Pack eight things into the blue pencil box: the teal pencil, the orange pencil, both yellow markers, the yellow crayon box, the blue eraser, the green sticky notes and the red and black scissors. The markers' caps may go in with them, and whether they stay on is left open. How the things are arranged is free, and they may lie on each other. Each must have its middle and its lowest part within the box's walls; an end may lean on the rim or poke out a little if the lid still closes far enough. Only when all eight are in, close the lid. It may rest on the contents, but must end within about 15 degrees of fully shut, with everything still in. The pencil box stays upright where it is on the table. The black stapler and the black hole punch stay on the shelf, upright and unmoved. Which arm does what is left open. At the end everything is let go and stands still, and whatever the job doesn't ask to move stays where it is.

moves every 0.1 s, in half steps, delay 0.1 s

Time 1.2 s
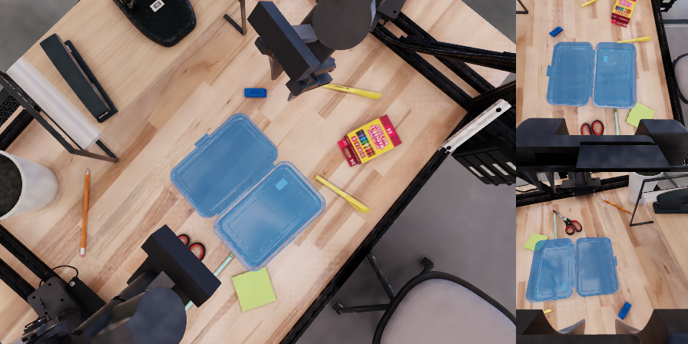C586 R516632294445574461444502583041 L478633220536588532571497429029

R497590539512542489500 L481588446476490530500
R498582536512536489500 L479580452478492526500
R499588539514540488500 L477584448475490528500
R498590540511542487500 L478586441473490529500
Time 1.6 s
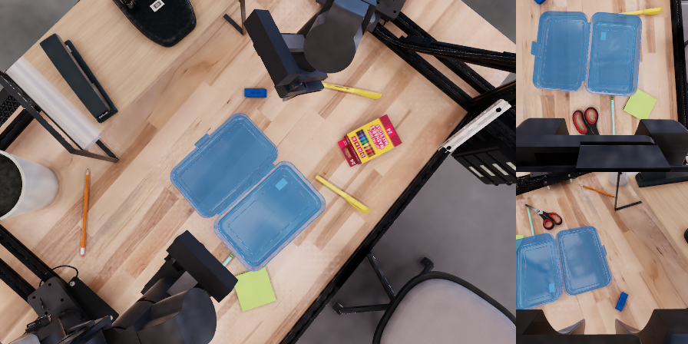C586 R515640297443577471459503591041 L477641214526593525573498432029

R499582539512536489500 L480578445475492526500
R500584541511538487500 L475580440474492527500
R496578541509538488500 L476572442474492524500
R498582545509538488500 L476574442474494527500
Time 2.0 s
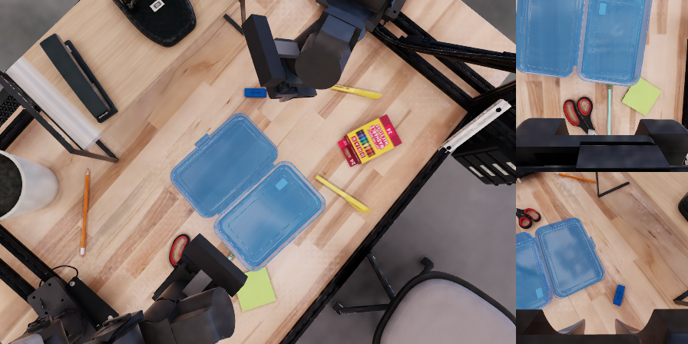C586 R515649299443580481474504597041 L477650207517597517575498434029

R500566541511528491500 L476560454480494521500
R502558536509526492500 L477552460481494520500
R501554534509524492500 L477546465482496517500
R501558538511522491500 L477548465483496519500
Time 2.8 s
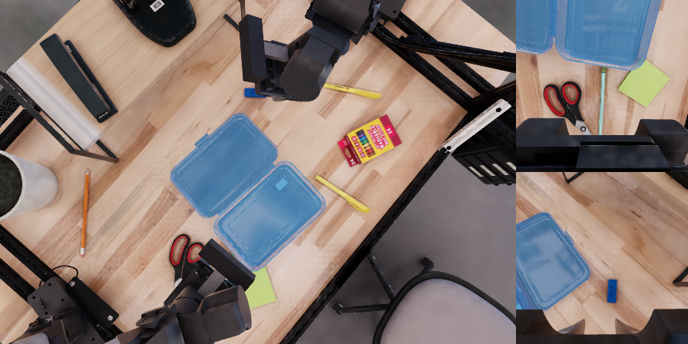C586 R514657302445583492493505600041 L477659200508600505578497437029

R503548537512514493500 L477538472488498516500
R505546536512512493500 L478536473490498515500
R505542534511510496500 L476530479491498512500
R507538533511508496500 L477528483493498511500
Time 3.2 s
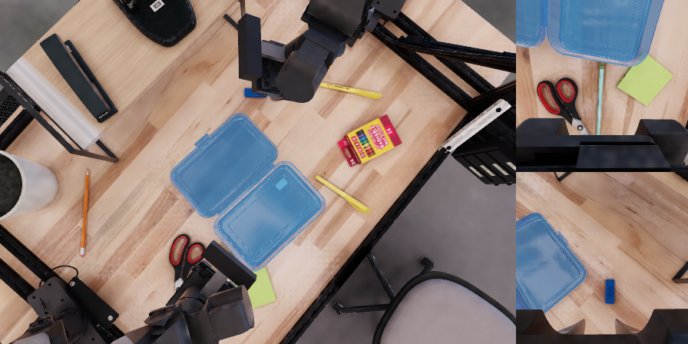C586 R514659303446584494497506600041 L477660198506600503578497438029

R509536532513506495500 L475528484493498511500
R509534532513506495500 L476526486493500511500
R507534533513506495500 L476526486494500513500
R506532531513506495500 L476526486494500513500
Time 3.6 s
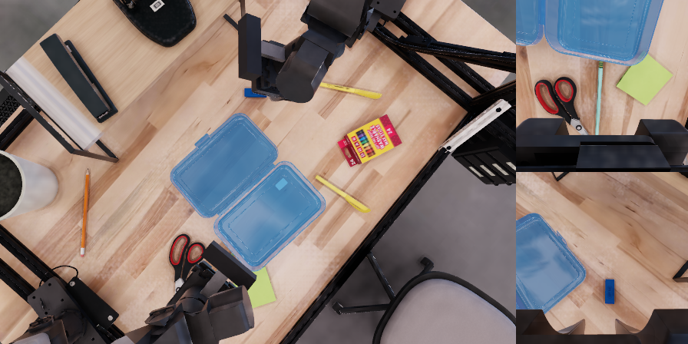C586 R514660303446584495498505600041 L477661198505600502578497438029

R507528528511504496500 L480520489494500510500
R504516519506502499500 L489510493
R501506511 L495502496
hold
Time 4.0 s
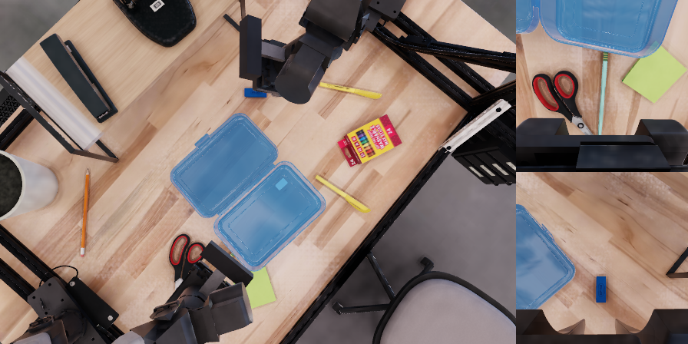C586 R515663307447585500500500600041 L474664196501600499578499438029

hold
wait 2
R480514498 L502518499500502500500
R461528497 L502536499500504500500
R453540499 L502548499501506502500
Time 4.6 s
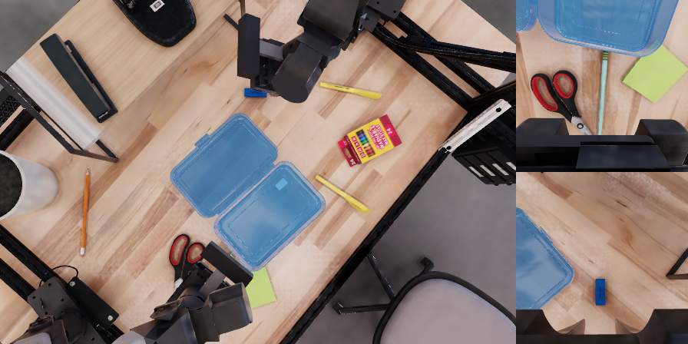C586 R511664306445584499503503600041 L475666196502600499578498438029

R465542504507494496500 L500544500501508502500
R478534501506490494500 L503532501500506500500
R489530497503490494500 L502528503
R496528493501490495500 L502524503
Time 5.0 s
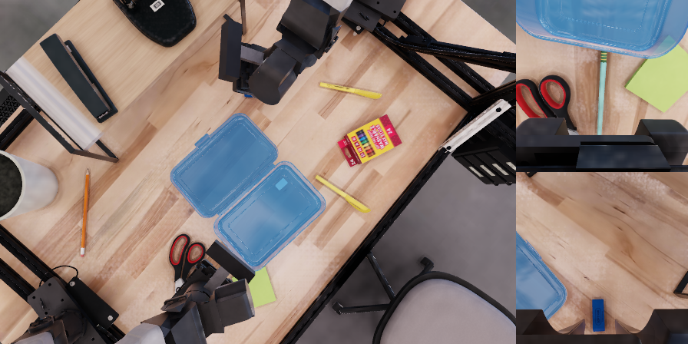C586 R504670307445584502504500600041 L475673196501600499577499437029

R502530492500490496500 L501522502
R506526494500492493500 L501516502
R507522496500492493500 L502512503
R506522494500494496500 L502512503
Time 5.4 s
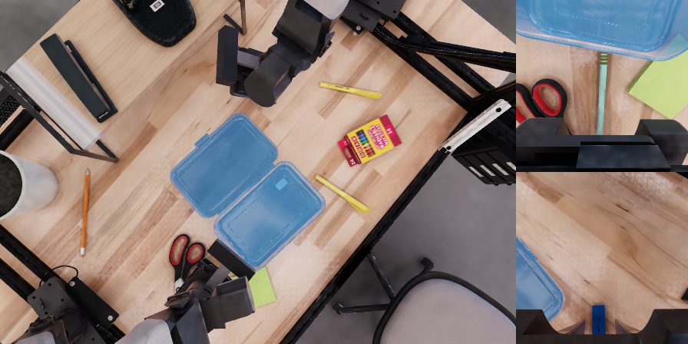C586 R504673307445584502503500600041 L475676196500600499577499437029

R507522492500494496500 L502512503
R509526495500494496500 L502512503
R508520493500494496500 L502510503
R509514495500494496500 L502510503
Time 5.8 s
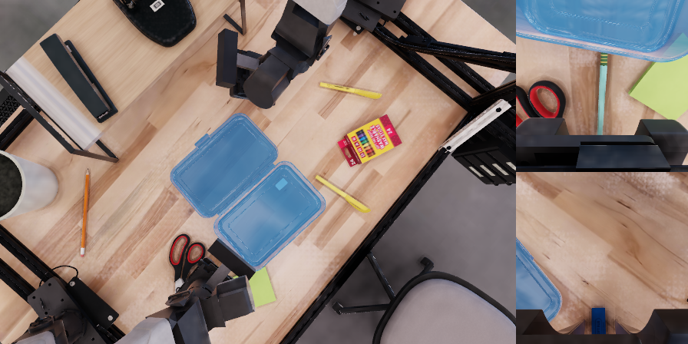C586 R504676307445584502503500600041 L475677196500600499577499437029

R508510493500494496500 L502510503
R508510493500494496500 L502510503
R508510493500494496500 L502510503
R508510493500494496500 L501508502
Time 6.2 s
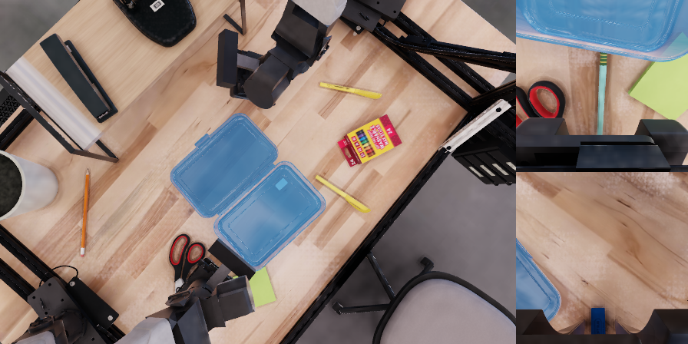C586 R504676307445584501503500600041 L475677196501600499577499436029

R508510493500494496500 L502508503
R506508494500494496500 L502508503
R506508494500496496500 L502508503
R506508494 L502510503
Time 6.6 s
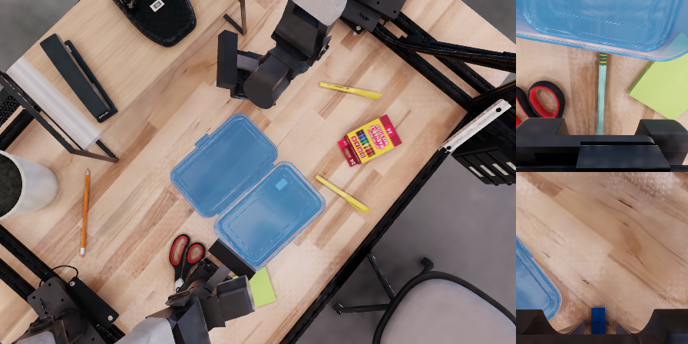C586 R504676307446584501501500600041 L475677196501600499577499436029

R506508494 L502510503
R506508494 L502508503
R507508496 L502508503
R507508496 L502510503
R506508494 L502510503
R507508496 L502508503502502499470
R506508494 L502508503502502499470
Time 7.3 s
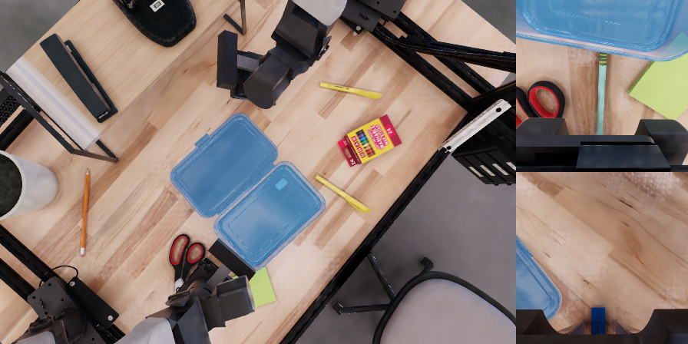C586 R504676307446584501501500600041 L474677196500600500576500435015

R506508494 L504506500499500498484
R506508494 L500500500500500500495
R506508494 L500500500500500500495
R506508494 L500500500500500500495
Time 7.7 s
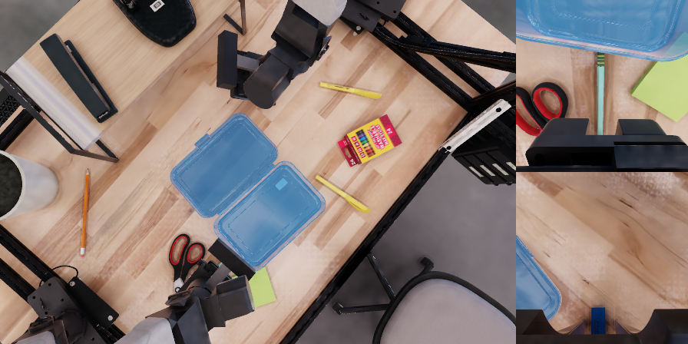C586 R504676307446584501501500600041 L474677196500600500576501435005

R507508496
R506506494 L491494492
R506502494 L480486481
R504502495 L479474480
R506502494 L484464484
R506502494 L500436496
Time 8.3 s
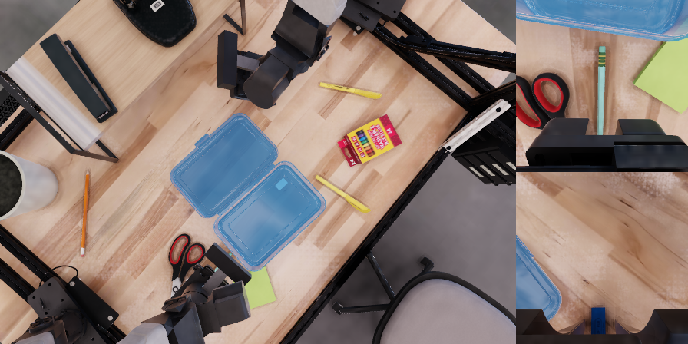C586 R504676307446584501501500600041 L470676194496600499575502434005

R504502495 L510412501501500490495
R506502494 L525424507504500486495
R506502494 L543422515505500481495
R504502495 L537416516504500484495
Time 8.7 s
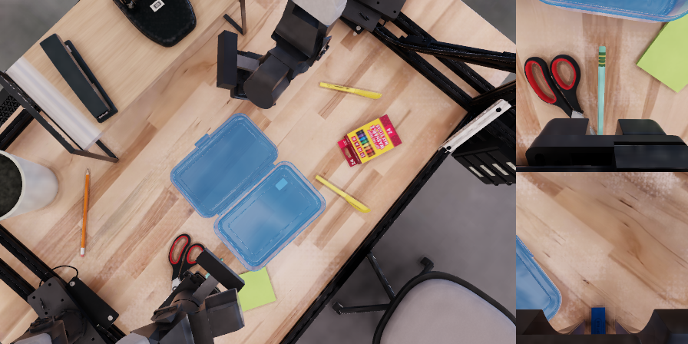C586 R504676307446584501501500600041 L468667193494600498575504434005

R506502494 L538426527505502485495
R506502494 L550438538505502481495
R504502495 L556458558505506485495
R506502494 L555472577503506489495
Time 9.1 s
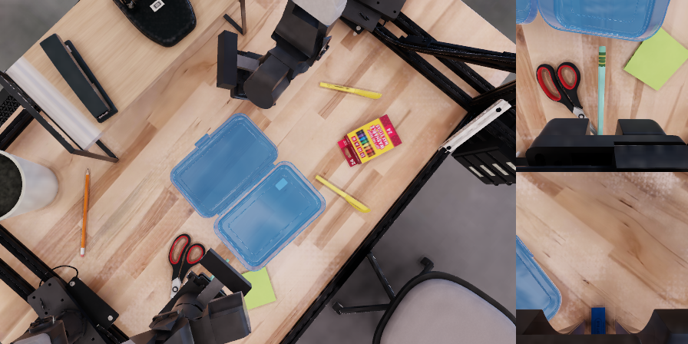C586 R504676307446584501501500600041 L473660196498600499575501434005

R506502494 L556484581503508494495
R506502494 L552488583501510495495
R504502495 L557484583503510494495
R504502495 L556484586503510494495
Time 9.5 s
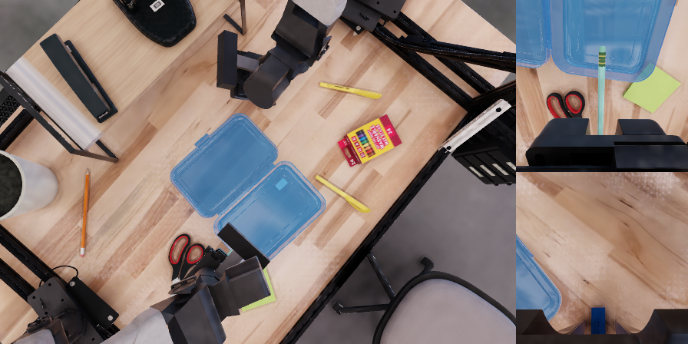C586 R504676307446584501501500600041 L481660208498600499574501433005

R506502494 L557484587503510494495
R506502494 L555486588503510494495
R504502495 L554486587503510494495
R504502495 L554486587503510494495
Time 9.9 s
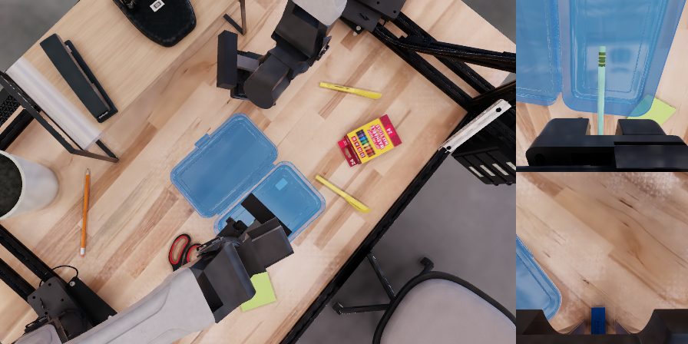C586 R504676307446584501501500600041 L489661221498600499572501431005

R506502494 L554486587503510494495
R506502494 L553486589503510494495
R504502495 L549492585503510494495
R504502495 L546498580503508494495
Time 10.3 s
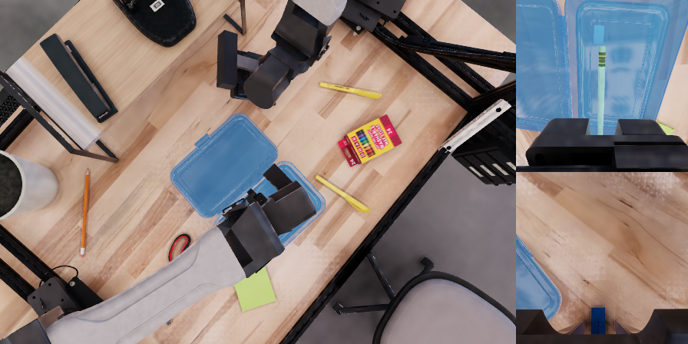C586 R504676307446584501501500600041 L497661233498600499570500428005

R506502494 L534516559503508494495
R504502495 L522528543503506494495
R504502495 L510520526502504496495
R506502494 L508518518
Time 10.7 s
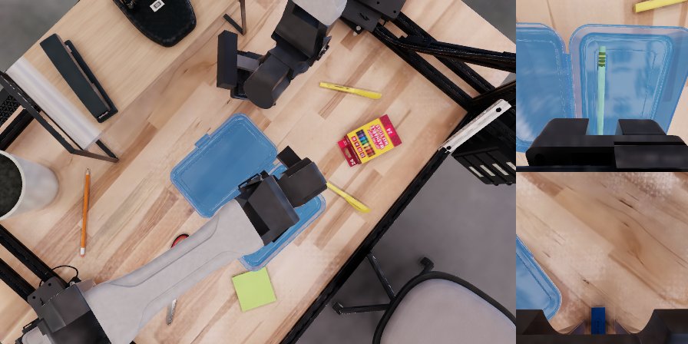C586 R504676307446584501501500600041 L500666238499600499568500426005

R504502495 L505518518
R504502495 L502522515
R506502494 L493526508
R506502494 L491526508
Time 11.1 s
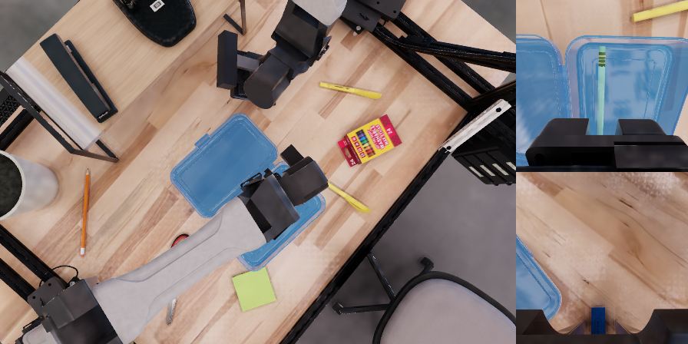C586 R504676307446584501501500600041 L502670240501600500567499426005

R504502495 L492522509
R506502494 L493518508
R506502494 L493518508
R506502494 L493518508
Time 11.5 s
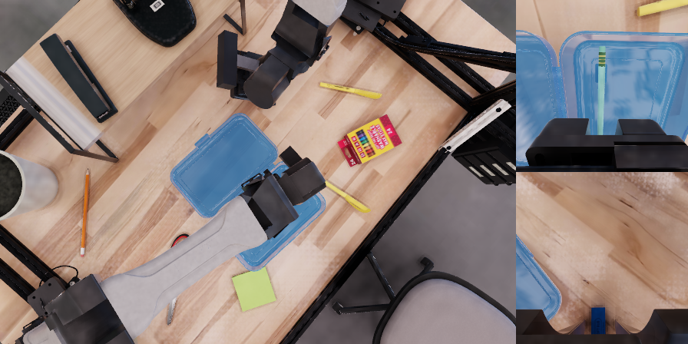C586 R504676307446584501501500600041 L502673239501600500567499426005

R506502494 L493514508
R506502494 L493508508
R506502494 L494504510
R506502494 L494502510
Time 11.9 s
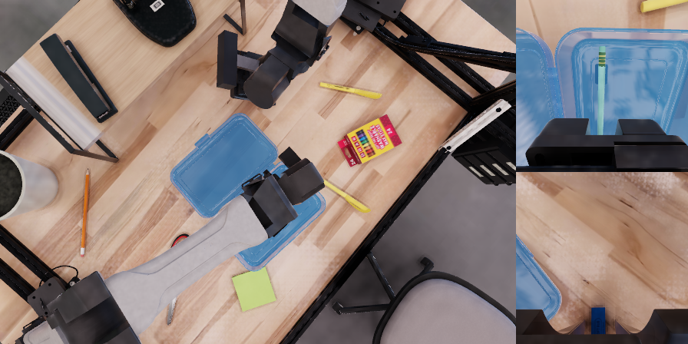C586 R504676307446584501501500600041 L502674239500600500567500426005

R506502494 L494502510
R506502494 L494502510
R506502494 L496500509
R506502494 L497500506
R506502494
R506502494
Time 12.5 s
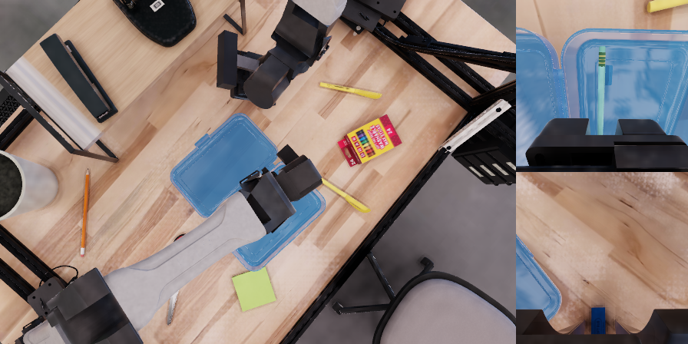C586 R504676307446584501501500600041 L501675240500600499567500426005

R506502494
R506502494
R506502494
R506502494
R504502495
R506502494498498497460 L503498501500500500514
R506502494498498497460 L503498501500500500513
R507498496498498497474 L503498501500500500512
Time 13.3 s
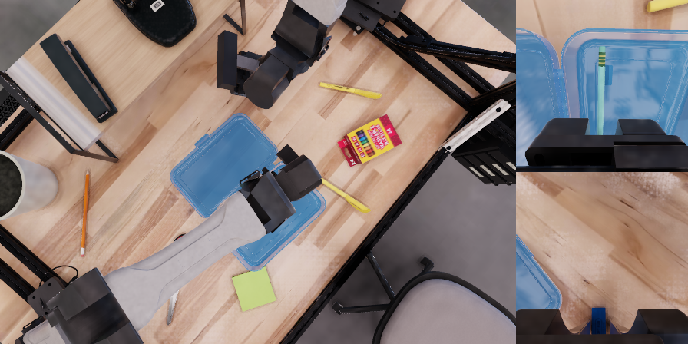C586 R504676307446584500501500600016 L501675240500600499567500426021

R506498499498498497485 L504498502
R506498499498498497485 L504496502
R506498499498498497485 L503498501
R506496499
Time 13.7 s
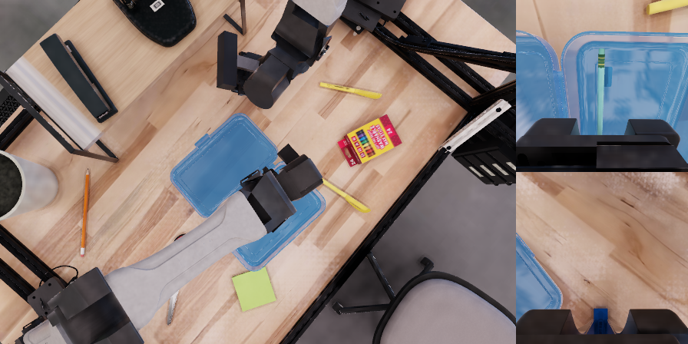C586 R504676307446584500501500600016 L501675241500600500567500426017

R506496499 L500468500
R504496500 L500438500
R504496500 L505420504
R506454499500494496490 L502406499505498493500
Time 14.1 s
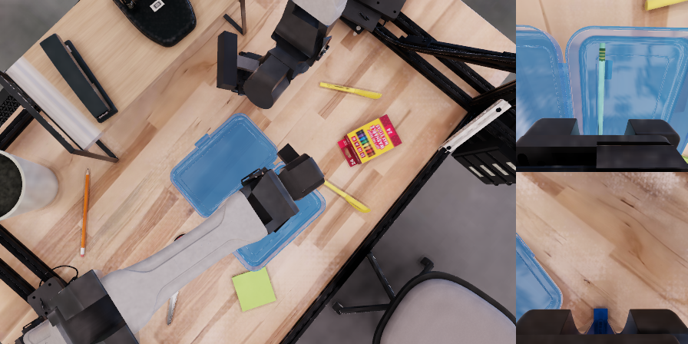C586 R504676307446584500501500600016 L500669240497600498567500426017

R507410500500488493490 L491394489505494493500
R499394487495486496490 L474398471506486490500
R480394461484486504490 L470402464510480485500
R479408455484488504490 L459416452509476488500
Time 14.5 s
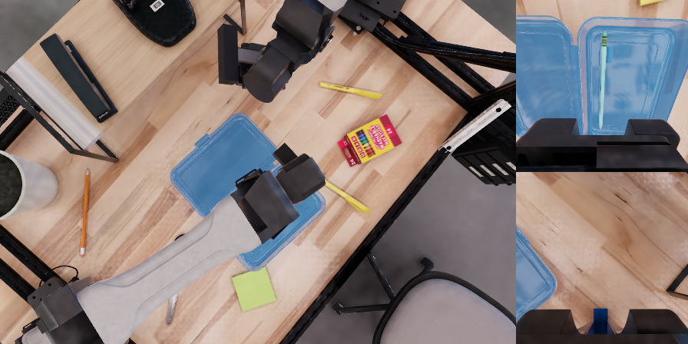C586 R507667309452588501495496600016 L496657237498600498570500428017

R493430456489486501490 L450450441505472493500
R498444448491484500490 L442480434502470496500
R500450440491484500490 L437492430501470497500
R509458423492478498490 L439496429502470496500
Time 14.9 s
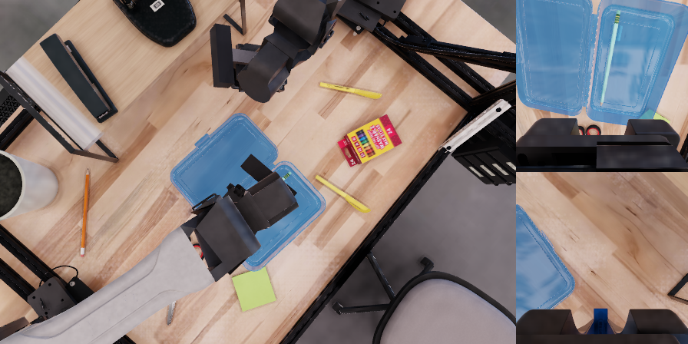C586 R507662304454589498490498599016 L487653229499600499579500438017

R517470409494474494490 L441496430504470495500
R525474403497472490490 L442500432504470495500
R526474400497472490490 L443510433504470495500
R525474398497472490490 L443522436504470495500
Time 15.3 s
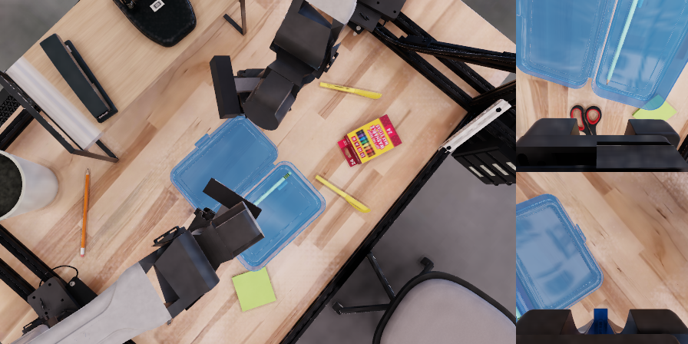C586 R510661292460591493477497597016 L478654218501600500586499449017

R526474400495472491490 L443528436503470498500
R528474399497470490490 L442534439503470498500
R529474401499470489490 L446538441503472498500
R529474401497470490490 L445542444503472498500
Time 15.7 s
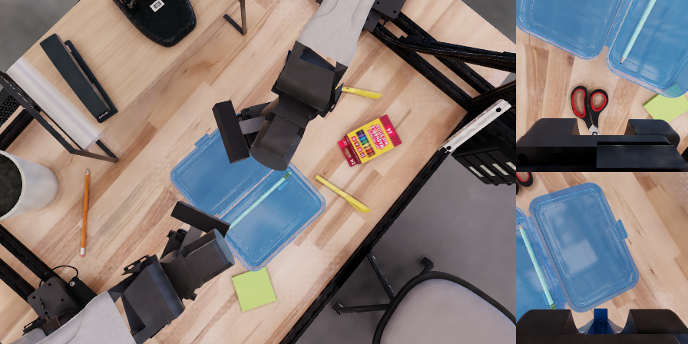C586 R515660277467594490464497593016 L469661209502600501592498461017

R529474401497470490490 L462526462504480500500
R531474402499470489490 L478510478504486500500
R531474402500470491490 L494500494505492497500
R531474402500468491490 L494500497505494497500
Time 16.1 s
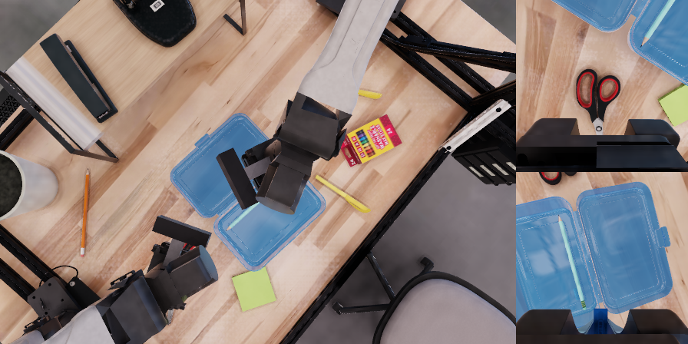C586 R519660263474596489451497587016 L466664204502600500595499468017

R531476402500468491490 L491500496505496497500
R531476402498470492490 L491500496505496497500
R527484418498474492490 L493500495
R523492432497478495490 L496500498
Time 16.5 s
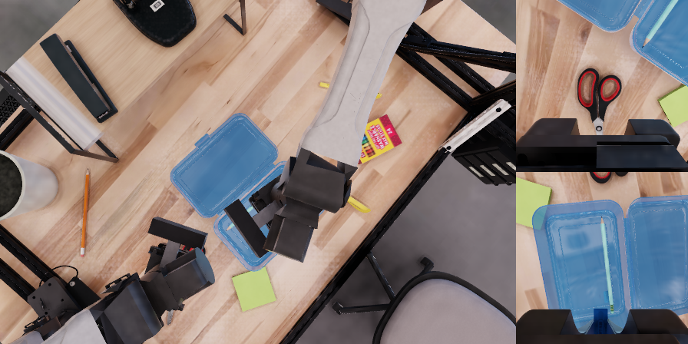C586 R523660249482598489439498579016 L465664204503600502595498469017

R517514453496484498490
R512530468495488499490
R510524481497492499490
R510526494499494498490
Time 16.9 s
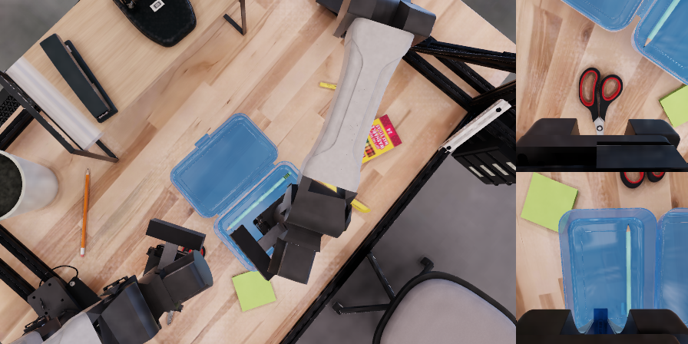C586 R524664243483598486435500576016 L464664204503600503595498470017

R511530499
R511530503
R510522501
R510518501
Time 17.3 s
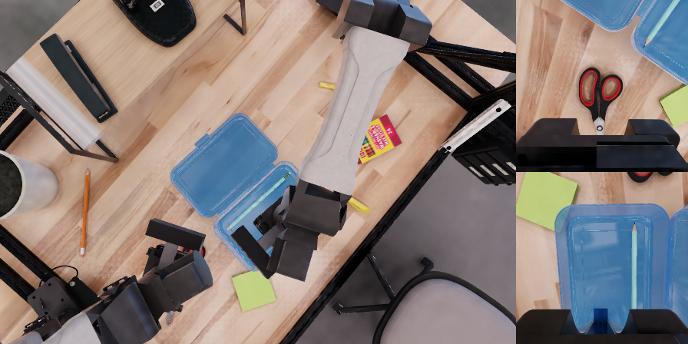C586 R524669243484598486434500576016 L464664204503600503595498470017

R509516500
R509518500
R509518500
R510518501
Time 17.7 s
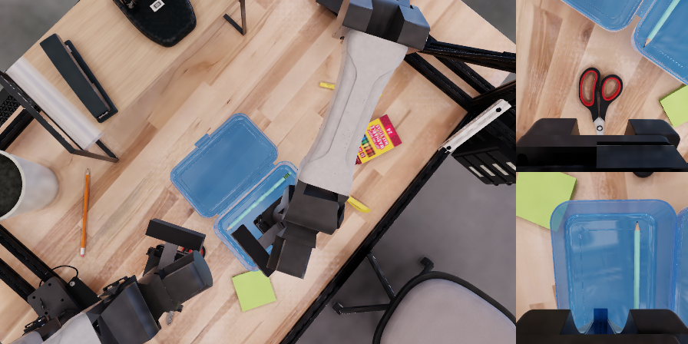C586 R524672243484597485434501575016 L464664204503600503595498470017

R511514503
R510508501
R509504500
R509502500
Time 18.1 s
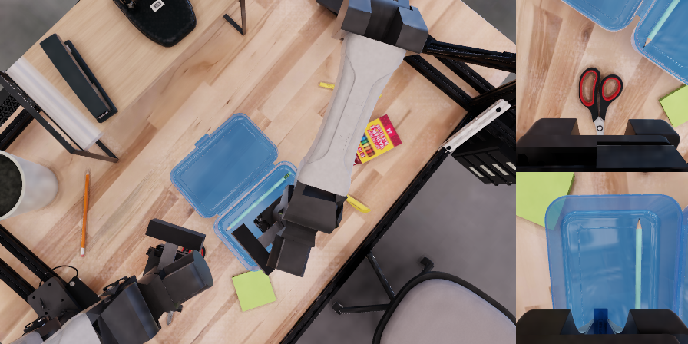C586 R524673244484598485434500575016 L464664204503600503595498470017

R509502500
R509502500
R509502500
R508502498
R504502500
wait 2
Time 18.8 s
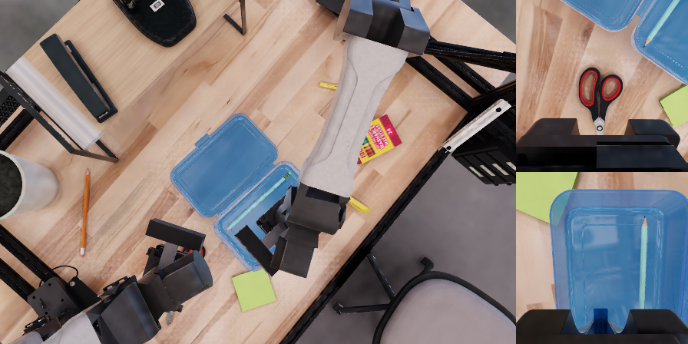C586 R525674243485598486433500574016 L464664204503600503595498470017

hold
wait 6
R497498499500500500515 L500500500500500500531
R499498498500500500515 L500500500500500500531
R499498498500500500514 L500500500500500500518
